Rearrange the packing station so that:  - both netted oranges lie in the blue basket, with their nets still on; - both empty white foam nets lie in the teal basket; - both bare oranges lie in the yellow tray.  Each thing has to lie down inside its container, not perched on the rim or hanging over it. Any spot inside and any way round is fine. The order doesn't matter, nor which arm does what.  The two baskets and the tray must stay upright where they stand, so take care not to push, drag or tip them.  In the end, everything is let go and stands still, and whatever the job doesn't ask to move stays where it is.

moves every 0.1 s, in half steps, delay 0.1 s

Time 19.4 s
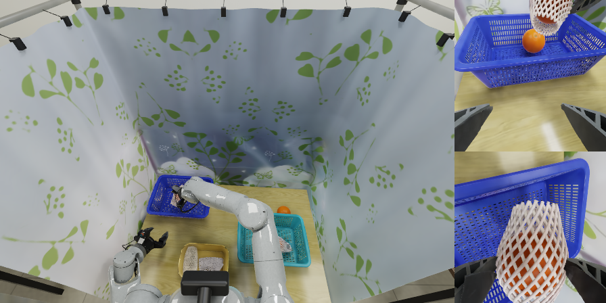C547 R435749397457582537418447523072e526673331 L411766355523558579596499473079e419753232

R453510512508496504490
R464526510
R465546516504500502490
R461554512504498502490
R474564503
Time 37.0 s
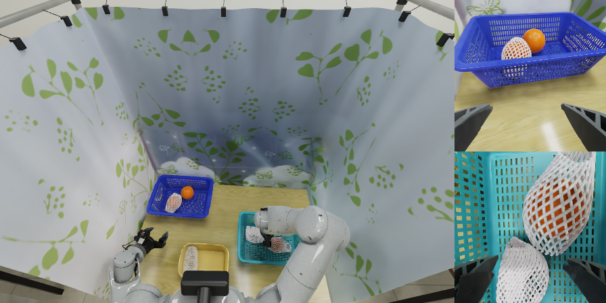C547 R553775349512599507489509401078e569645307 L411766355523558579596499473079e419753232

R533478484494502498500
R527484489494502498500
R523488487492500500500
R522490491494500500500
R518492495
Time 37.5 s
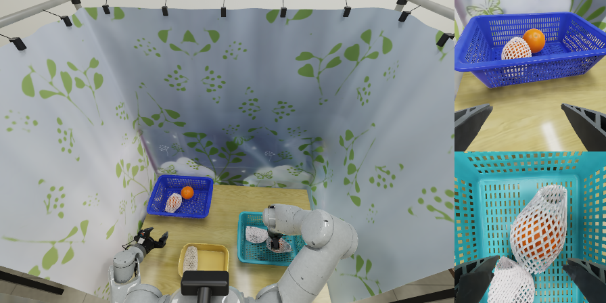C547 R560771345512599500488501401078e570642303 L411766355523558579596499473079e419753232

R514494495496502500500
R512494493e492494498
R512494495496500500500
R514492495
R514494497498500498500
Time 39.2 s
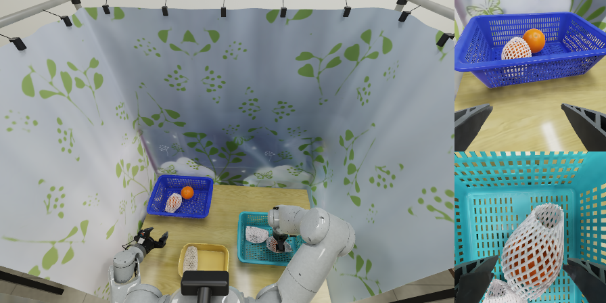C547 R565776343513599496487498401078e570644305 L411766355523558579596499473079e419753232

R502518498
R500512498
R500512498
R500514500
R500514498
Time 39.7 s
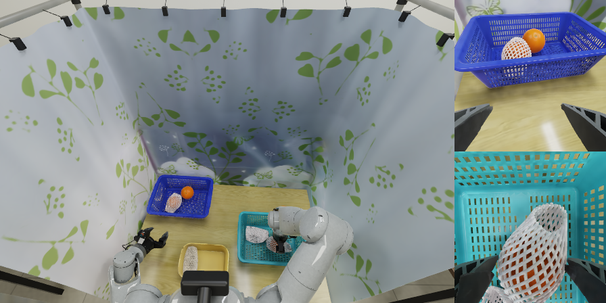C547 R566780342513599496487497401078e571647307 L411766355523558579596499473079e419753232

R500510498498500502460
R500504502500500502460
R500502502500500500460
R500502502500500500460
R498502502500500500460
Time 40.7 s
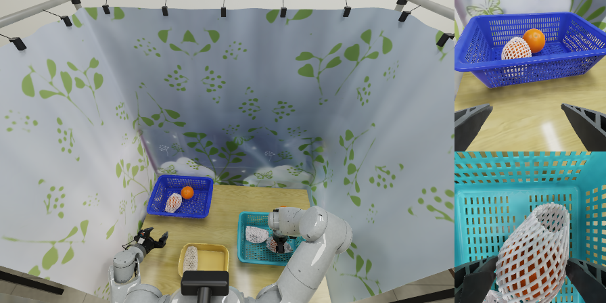C547 R566781342513599495487497401073e571646307 L411766355523558579596499473079e419753232

R500482502
R500466502
R488438507
R479418511
R461406524502496500490
R447404531504494502490
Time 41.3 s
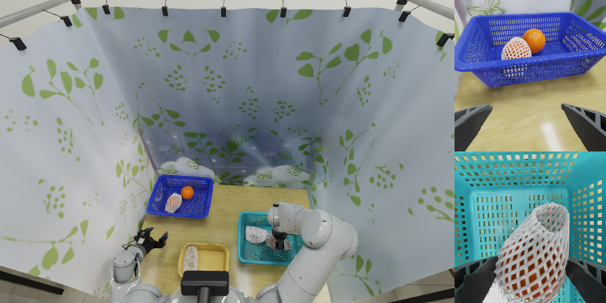C547 R563768343512599495487496401073e569640302 L411766355523558579596499473079e419753232

R440428535504490502490
R442452533504488502490e462476496
R441462529504486504490e462482500
R465474518502492502490
R463484522502492502490
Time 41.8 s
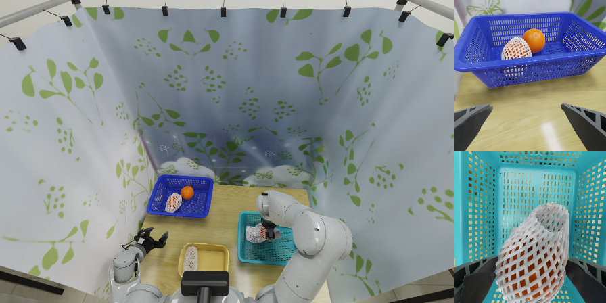C547 R549754350510600498497499400073e561633299 L411766355523558579596499473079e419753232

R445490527504486504490
R431490531504484504490
R459494518502490502490
R459496518502490502490
R445498523502486504490
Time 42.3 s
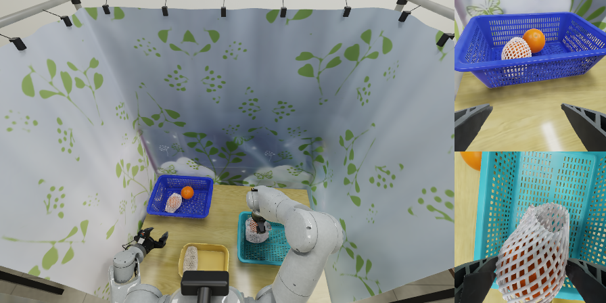C547 R537752357507600503506502400073e556633301 L411766355523558579596499473079e419753232

R431496529502484504490
R457498518502490502490
R455498518502490502490
R443496525502488502490
R431496529504484504490
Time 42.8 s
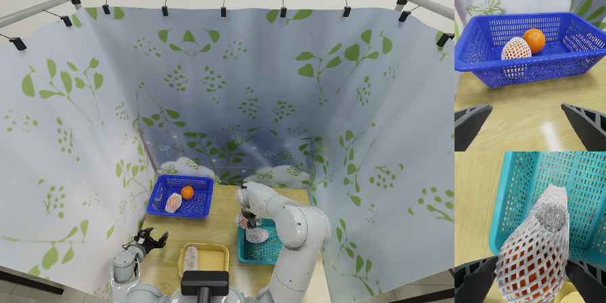C547 R522750364504600507518506402073e550635306 L411766355523558579596499473079e419753232

R457498516502490502490
R457498518502490502490
R443496525504486502490
R433496529504484502490e455508516
R459498516502490502490
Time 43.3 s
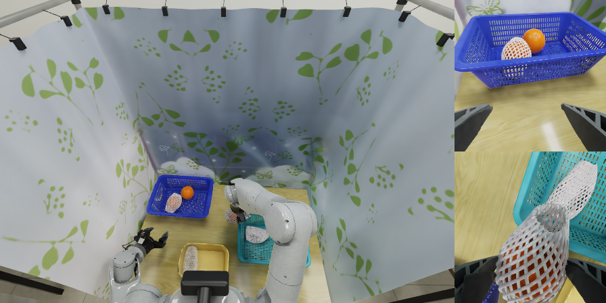C547 R510750370501599510528510405073e544637310 L411766355523558579596499473079e419753232

R459498518502490502490
R443498527504486502490
R431496529506484502490
R457498516502490500490
R457498518502490500490
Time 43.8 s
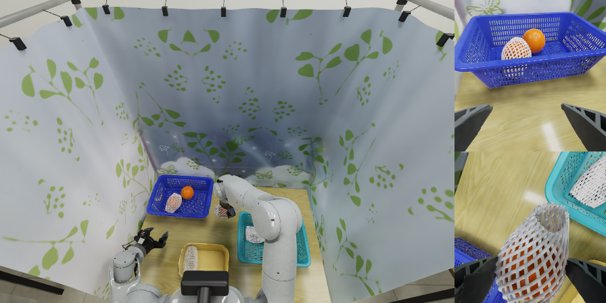C547 R497749376498599514538514409073e536640313 L411766355523558579596499473079e419753232

R445498527504486502490
R431496529506484502490
R459498516504490500490
R457498516504490502490
R445498525504486502490
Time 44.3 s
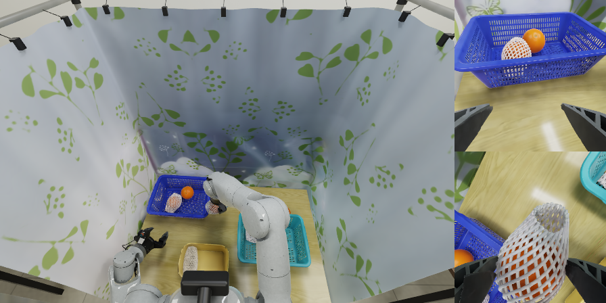C547 R484748382495598518548518414073e528644317 L411766355523558579596499473079e419753232

R429496530506484502490
R455500518504490500490
R457500516502490500490
R445500525504486500490
R431498529506484502490
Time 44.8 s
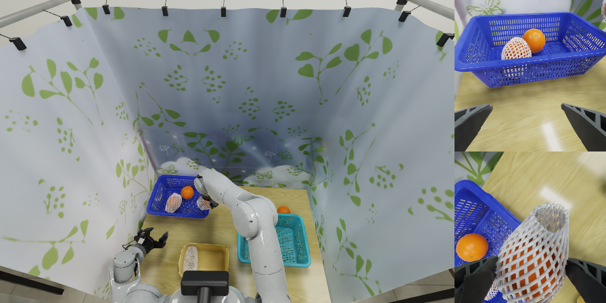C547 R471747388492597521556522420073e521650319 L411766355523558579596499473079e419753232

R457502516504490500490
R459512516504492500490
R447522523506488500490
R437530525506484500490
R463520514502490500490e487544517
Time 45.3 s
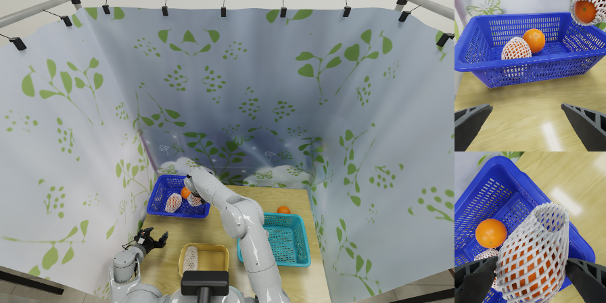C547 R458749395488596525565526429073e513659322 L411766355523558579596499473079e419753232

R473534511502494500490e495546516
R467550514502494502490
R463566512504492502490
R474572505502494500490
R490572500
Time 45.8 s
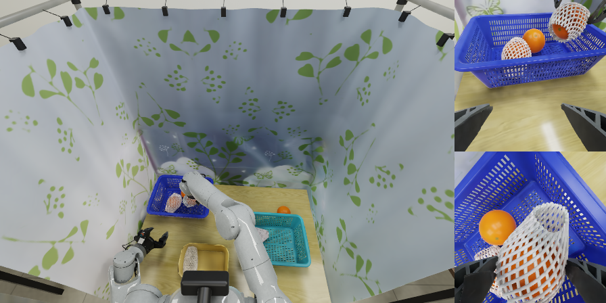C547 R450760399486595528570529434073e508672325 L411766355523558579596499473079e419753232

R494564498
R494550498
R496540498e504538508
R498532498e508532508
R496528494
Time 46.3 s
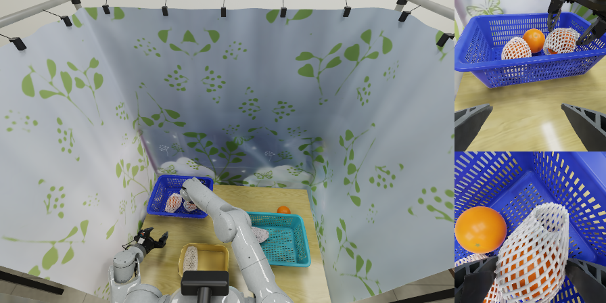C547 R448775399487595528571528435073e506684326 L411766355523558579596499473079e419753232

R500522500
R500518500
R498514498
R496514498
R498512500
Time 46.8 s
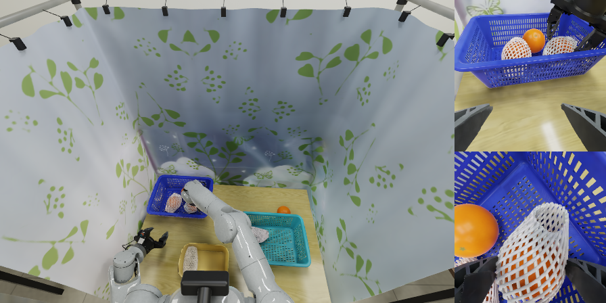C547 R449779399487595527570528434073e506688327 L411766355523558579596499473079e419753232

R498514498e508516504
R498508498e510514503
R496506494498500504514
R498502498498500502507
R500500498500500500506
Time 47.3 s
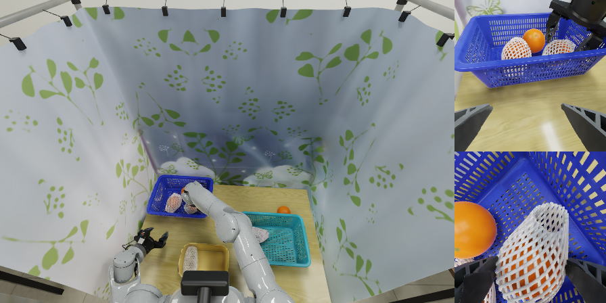C547 R448781399486595528571529435075e507690327 L411766355523558579596499473079e419753232

hold
hold
hold
hold
R504486498
R508472494
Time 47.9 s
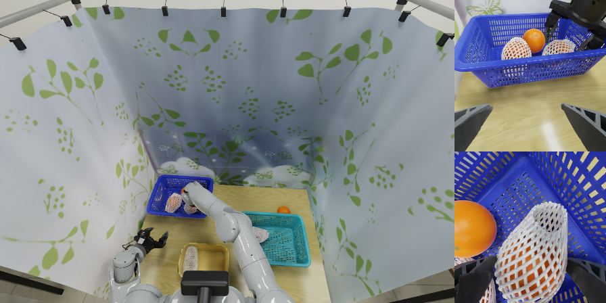C547 R448780398486595527571529436078e509687327 L411766355523558579596499473079e419753232

R511438487500498500500
R513414483
R515402471502488502495
R516404455502478502495
R513434441502476502500
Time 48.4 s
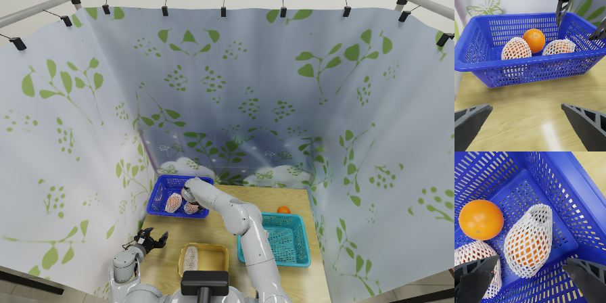C547 R451764392484595526574529440076e516672328 L411766355523558579596499473079e419753232

R507462436502480502500
R505482434500482500500
R503494438502484500500
R501506434502484500500
R500514428500484500500
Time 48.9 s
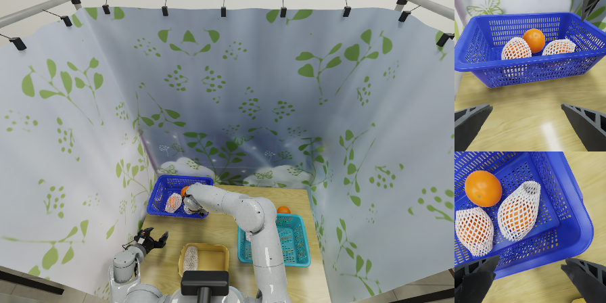C547 R453758376479595524583530453074e525658325 L411766355523558579596499473079e419753232

R500508454500490502500
R500508454500490502500
R499510442502486502500
R500514428502482502500
R502508454502490500500
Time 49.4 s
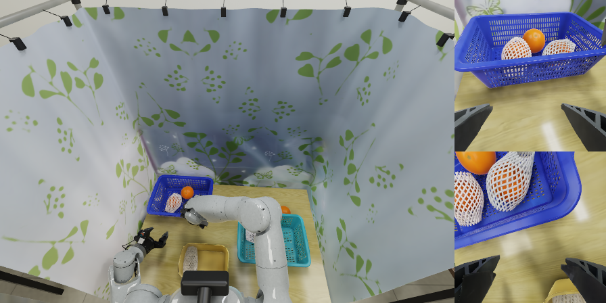C547 R453761361475594522588531464074e528654323 L411766355523558579596499473079e419753232

R500510454500490500500e493482488
R497512440502486502500
R502518426502482500500
R502510452502488500500
R500510454502490502500
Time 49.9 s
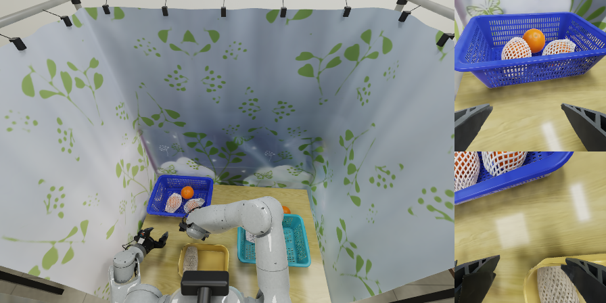C547 R453764347472594520591532474074e528650321 L411766355523558579596499473079e419753232

R497512440502486502500
R500516424500482500500
R500510454502488502500
R500516460502488502500e484492493
R498520458502488502500e478496493
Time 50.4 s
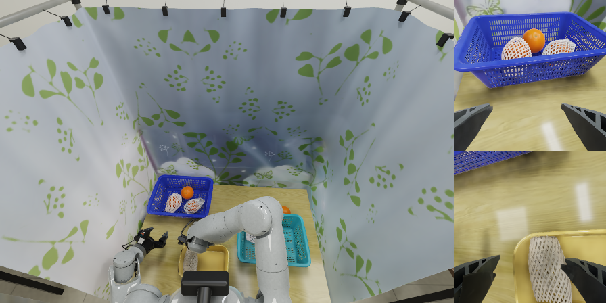C547 R452767334468593519593535485074e527649320 L411766355523558579596499473079e419753232

R504524456502488500500
R502518464502490500500
R501512478500494500500
R499516488
R500520492
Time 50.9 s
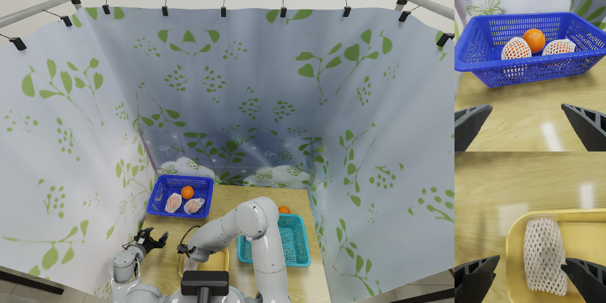C547 R452771327466592518593536492074e524649319 L411766355523558579596499473079e419753232

R500522492500498500500
R500518494
R500516494
R500516494
R498516494500498500500
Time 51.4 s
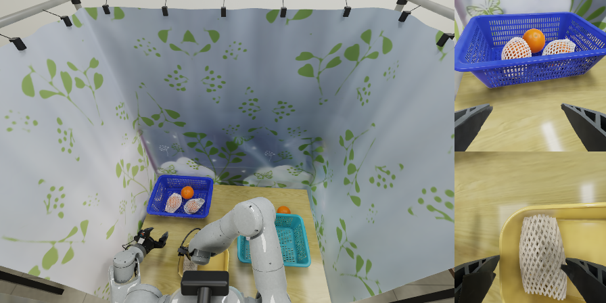C547 R453775326466592518593535493074e522651321 L411766355523558579596499473079e419753232

R500514496
R500508498
Re506508506
Re506508506
hold
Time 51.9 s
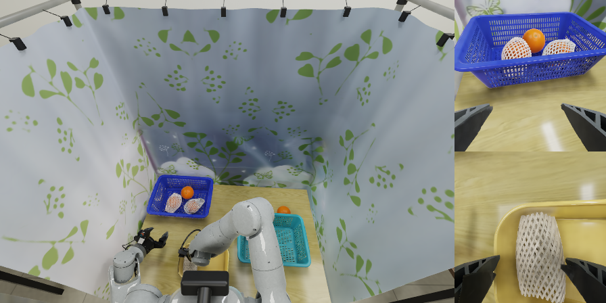C547 R453777325466593518593535494074e521653322 L411766355523558579596499473079e419753232

hold
hold
R496514502498500504500
R494530504498502506500
R498538502496502504500
R498534498496500504500
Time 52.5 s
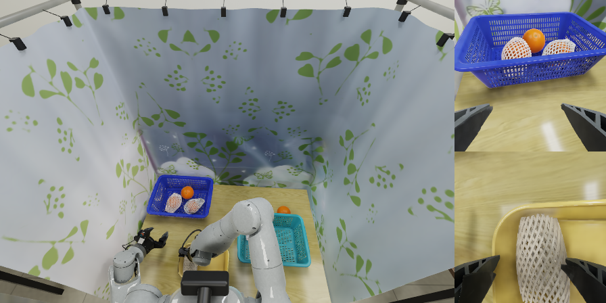C547 R452780326464592517592538493074e522656323 L411766355523558579596499473079e419753232

R500522498
R504518498498500492500
R504518500499500486500
R500512498500500490500e494514504
R502510496498500490500e496514506
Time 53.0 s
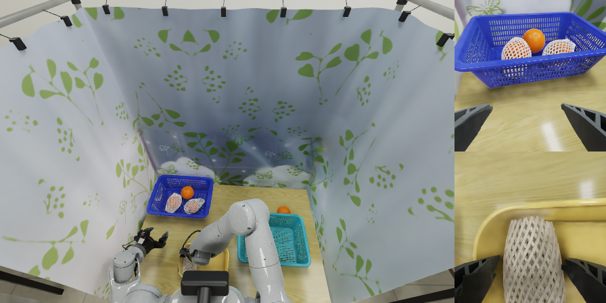C547 R452786327468593516594534492074e519660325 L411766355523558579596499473079e419753232

R504510496497500486500
R504510498497500484500
R504510496497498486500
R504506498499498488500e496514504
R506506496500500490500e502518508
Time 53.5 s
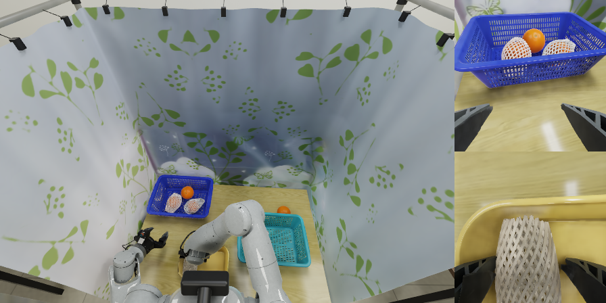C547 R454788327480597515597521492074e515662325 L411766355523558579596499473079e419753232

R500504496498502496476
R500502498500500498476
R500500500500500500487
hold
hold
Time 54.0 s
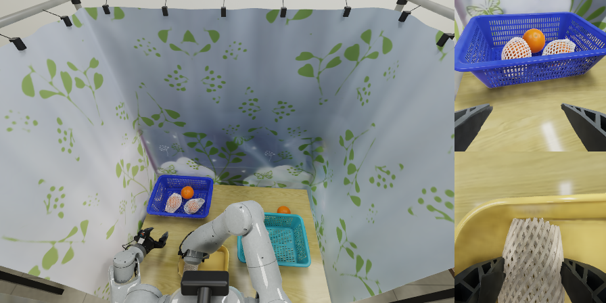C547 R455789326483597514598518491054e516664325 L411766355523558579596499473079e419753232

hold
R500500498500498500507
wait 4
R500482498
R500464496
R506430496
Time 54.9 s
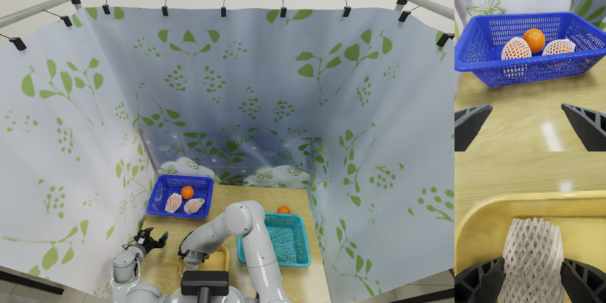C547 R455787325483598514598518492054e517662325 L411766355523558579596499473079e419753232

R512406495
R532396504
R551396509
R535436510
R508476508
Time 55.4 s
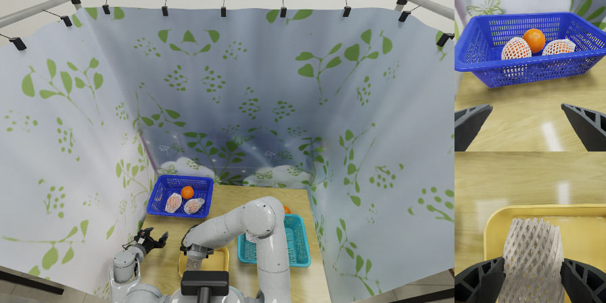C547 R462764325483597514598519492054e530647319 L411766355523558579596499473079e419753232

hold
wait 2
R518490503500502500500
R534482506498504498500
R551474513498506498500
R559470515500506500500
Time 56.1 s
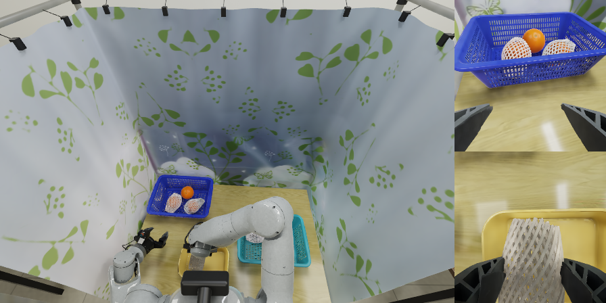C547 R467761326484598513598518490054e536644317 L411766355523558579596499473079e419753232

R567478519500510498500
R569490521498514498500
R571494522496516498500
R551496515496510498500e527486479
R549498516498512498500e523486479
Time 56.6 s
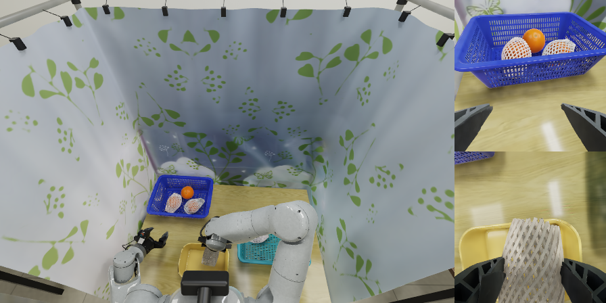C547 R483757330486598512597516480054e550641312 L411766355523558579596499473079e419753232

R563500519498514496500
R571500520496516496500
R549500516498512498500
R549500516498512498500
R563500517498514498500
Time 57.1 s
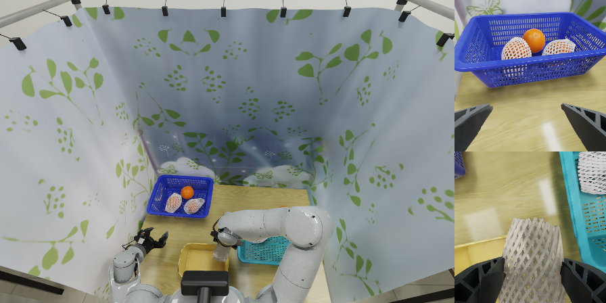C547 R497757333490599510594513469054e558639307 L411766355523558579596499473079e419753232

R573500520498518498500
R551500513498512498500e517492481
R549500516498512496500e513492481
R563498521498514496500
R571498522498516496500
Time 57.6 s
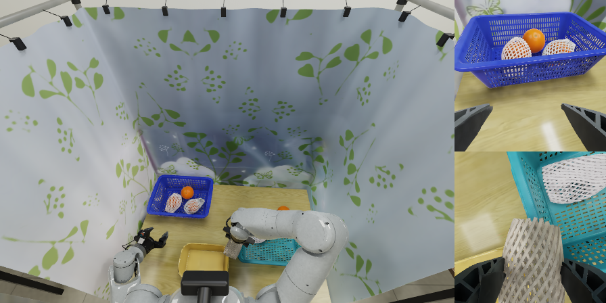C547 R512757337493599509590510458054e565638303 L411766355523558579596499473079e419753232

R551500517498512498500
R549500518498512498500
R563500521498516496500
R573498522498518496500e517496479
R551498517500512498500e507494486
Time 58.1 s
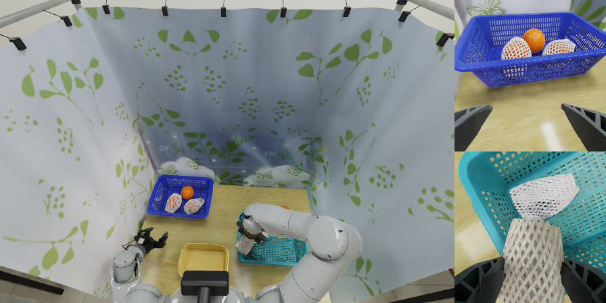C547 R527758341497600506585506447054e572639298 L411766355523558579596499473079e419753232

R551498519500512498500
R563500519498514496500
R573500522500518494500
R549500516500512498500
R549508516500512498500
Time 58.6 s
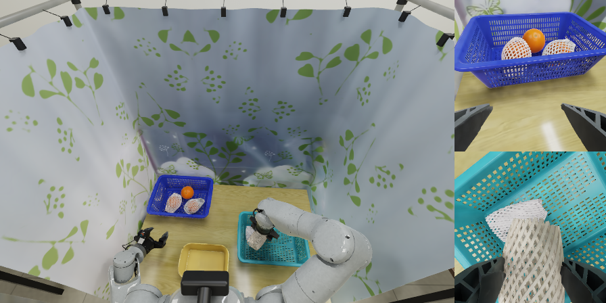C547 R543757345500600505577503436054e576640295 L411766355523558579596499473079e419753232

R563516519498514496500
R571522518498516494500
R549518512498512496500e496504508
R545528510498510498500e495506516
R553540513498512496500
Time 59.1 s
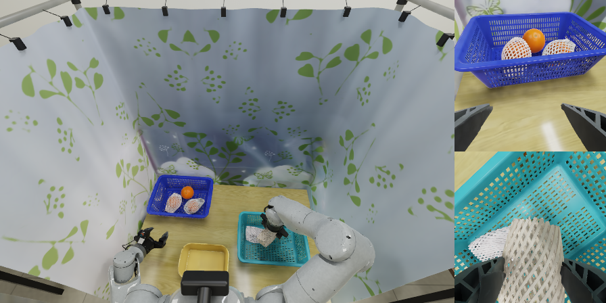C547 R555761349503600504570501429054e578642296 L411766355523558579596499473079e419753232

R561548513498514494500
R540534508500510496500
R532542506498508498500
R532554508498508498500
R534558504498508498500e490528537
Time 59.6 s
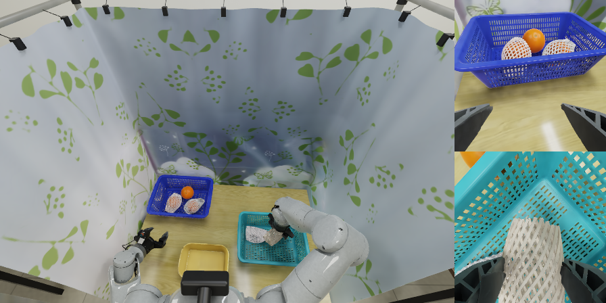C547 R565771352506600502564498423054e578647301 L411766355523558579596499473079e419753232

R528550503500506498500e488522533
R518528501
R510524500
R508526504
R506528500
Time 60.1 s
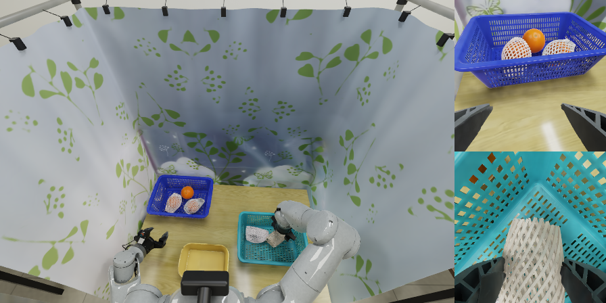C547 R570781353506600502561498421054e577652307 L411766355523558579596499473079e419753232

R506524502
R504518502e485506519
R504516502e483504517
R506516500
R506516500498502498500
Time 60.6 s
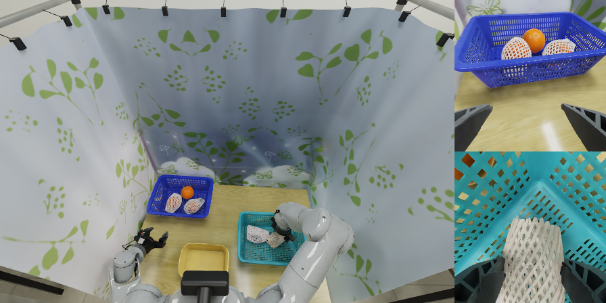C547 R570785353506600502561498421054e576654310 L411766355523558579596499473079e419753232

R504514500
R502510500
R502506500500500498526
R502502504502500500526
R502500504502500500515
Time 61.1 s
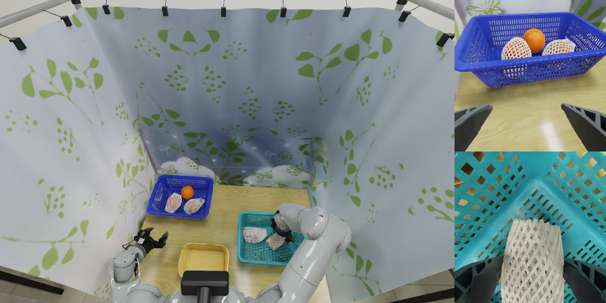C547 R571787353507600501560497420077e575656311 L411766355523558579596499473079e419753232

Re490498504
Re490498504
hold
hold
hold
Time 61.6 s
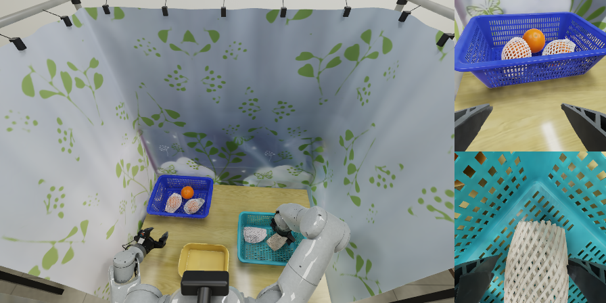C547 R571787353507600501560497420078e574655311 L411766355523558579596499473079e419753232

R498484500
R498466500
R499436510498496498500
R499416518498494496500
R498406544498486490500
R501404558493480486500e444462503
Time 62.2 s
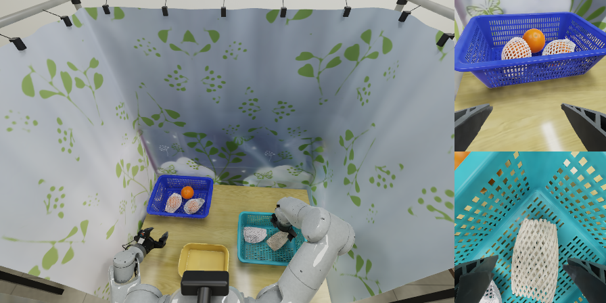C547 R571774355509600499563493423078e572649308 L411766355523558579596499473079e419753232

R502416582491476484500e435484527
R507432596491474482500
R504464590491478484500
R502488578489480487500
R501500558490484491500
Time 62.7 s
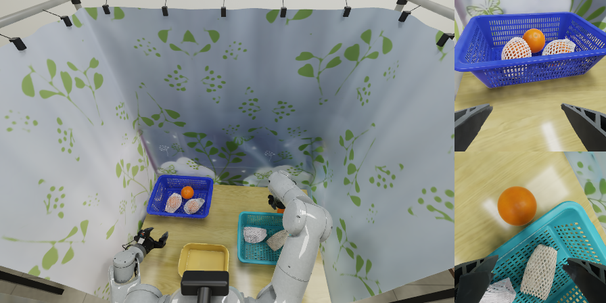C547 R572757375523597493576478439078e559648315 L411766355523558579596499473079e419753232

R502516550492486490500
R508524542490484491500
R506526534490486493500
R505520526494490494500
R503522516496492494500
